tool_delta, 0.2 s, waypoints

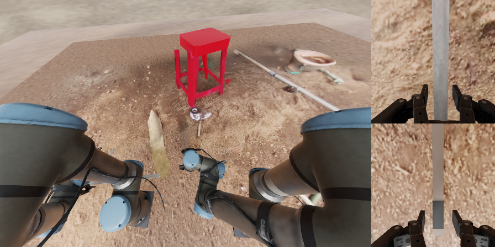R 4 784 148, 0 100 7, 99 -1 11, 49. L -619 752 55, -8 100 -1, -11 0 99, 45. Camera 794, -3 83 56, 100 3 0

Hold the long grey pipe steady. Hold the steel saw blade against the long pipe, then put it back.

R501499500500500500459 L499500501500500500459
